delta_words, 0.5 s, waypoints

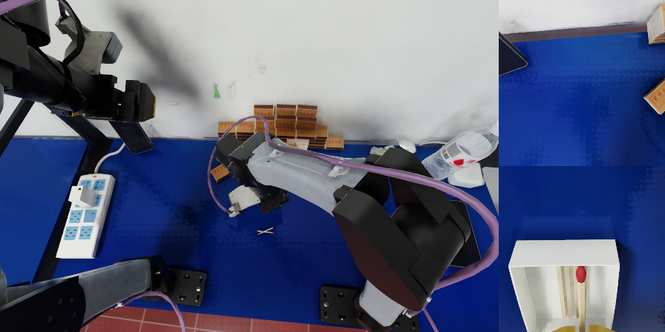R 32 599 210, 23 97 9, -35 0 94, 1. L -246 325 286, 7 88 46, 99 0 -13, 93. Camera 628, -5 89 45, 100 5 0

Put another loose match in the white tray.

R right 2 down 1 near 2 tipnear 1 tipright 1 close 1 L right 0 open 1
